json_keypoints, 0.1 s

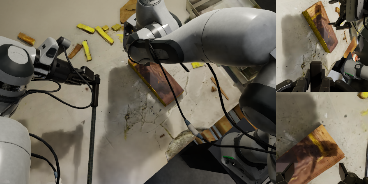R 562 -243 104, 0 1 -100, 79 -61 0, 90. L 540 20 239, -44 -55 -71, -43 -56 71, 25. Camera 233 58 943, 24 -19 -95, -61 -79 0
{"right": {"points": [562.4, -243.9, 224.0, 519.0, -209.5, 104.3, 605.7, -276.6, 103.7]}, "left": {"points": [592.7, 86.1, 323.5, 530.3, 6.9, 254.6, 549.7, 32.3, 222.7]}}

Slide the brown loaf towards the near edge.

{"right": {"points": [561.4, -244.6, 223.0, 517.8, -210.8, 103.1, 604.7, -277.7, 102.8]}, "left": {"points": [590.7, 84.2, 323.6, 533.5, 12.1, 245.9, 542.2, 23.4, 231.6]}}
